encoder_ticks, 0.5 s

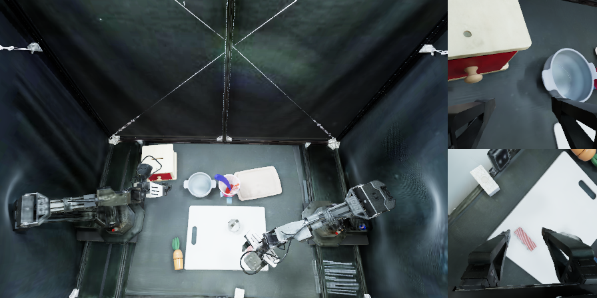R joints 19 -8 36 12 30 -33, -151 -106 121, -28 43 -86, 73 67 10, 53. L joints 19 -43 69 39 30 -94, 138 269 111, 48 -46 -75, -20 -89 41, 62. Camera -211 20 1212, 44 -1 -90, 1 -100 2
2261,1960,2459,2189,2391,1670,53,2268,1555,2833,2489,2394,978,62

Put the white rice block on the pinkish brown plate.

2322,2151,2234,2220,2585,1517,52,2268,1555,2833,2489,2394,978,62
